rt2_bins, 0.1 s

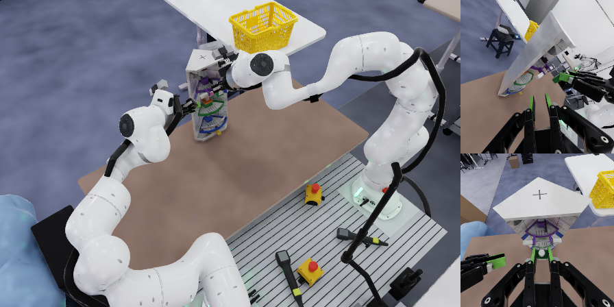R 556 10 338, 72 -3 -70, -2 -100 2, 30. L 552 132 299, 27 -84 -46, -42 -54 73, 30. Camera -274 578 1171, 50 -38 -78, -60 -80 0

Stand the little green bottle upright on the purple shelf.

0 139 130 128 128 125 129 255 128 128 128 128 128 128 167
